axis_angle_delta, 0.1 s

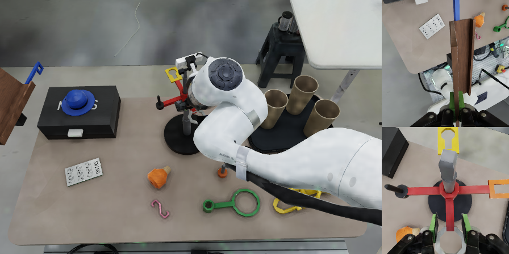R 538 -14 269, 45 19 -87, 39 -92 0, 42. L 435 502 471, -30 -39 -87, -9 -90 44, 6. Camera -1 -8 982, 54 0 -84, -2 -100 -1

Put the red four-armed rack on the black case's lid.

right position: 0.3 0.1 -0.2; rotation: -0.12 0.93 -0.33 0.2; gripper: 4.2
left position: 0.0 0.0 0.0; rotation: -0.27 0.93 0.26 0.1; gripper: 0.0
